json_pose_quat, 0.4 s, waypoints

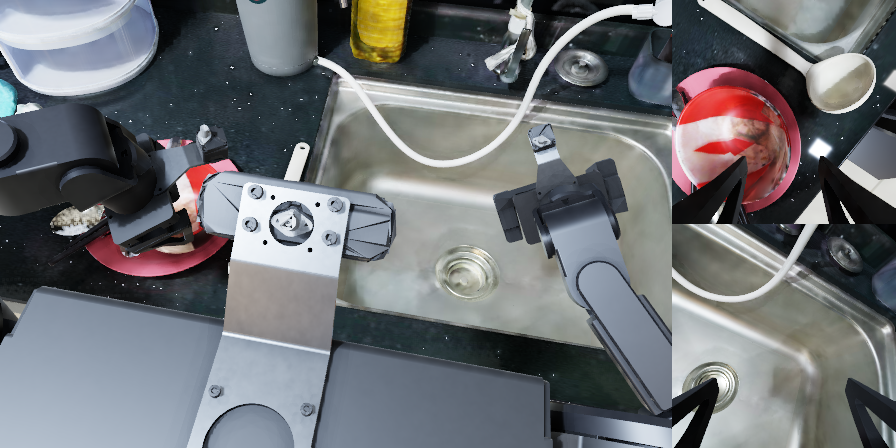R 453 -239 33, 79 -2 -61, 28 -88 39, 99. L 263 196 120, 28 -19 -94, -82 -56 -13, 54. Camera -49 -48 660, 53 11 -84, 20 -98 0
{"right": {"position": [0.453, -0.239, 0.033], "rotation": [0.117, 0.871, 0.220, 0.423], "gripper": 0.099}, "left": {"position": [0.263, 0.196, 0.120], "rotation": [0.018, 0.866, -0.471, 0.169], "gripper": 0.054}}

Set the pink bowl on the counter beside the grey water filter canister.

{"right": {"gripper": 0.100}, "left": {"position": [0.249, 0.213, 0.121], "rotation": [0.008, 0.845, -0.500, 0.191]}}
